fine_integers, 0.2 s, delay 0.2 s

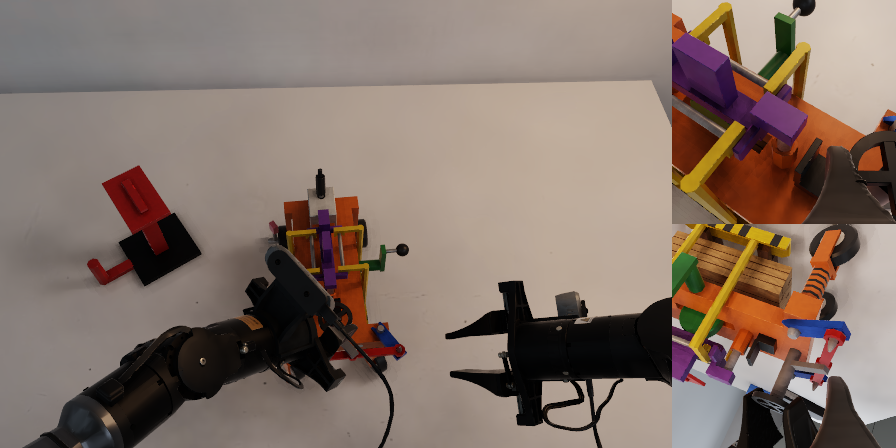R 250 -121 168, 22 71 -66, -92 -6 -38, 34. L 299 20 166, 47 -61 -64, -80 -61 0, 39. Camera 15 26 813, 54 -2 -84, -3 -100 0
25020,-12053,16833,-18185,14529,3778,3393,29854,1980,16599,22859,-11322,10681,3928

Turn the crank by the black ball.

25032,-12048,16846,-18186,14528,3781,3466,29839,2002,16667,22926,-11190,10762,6196
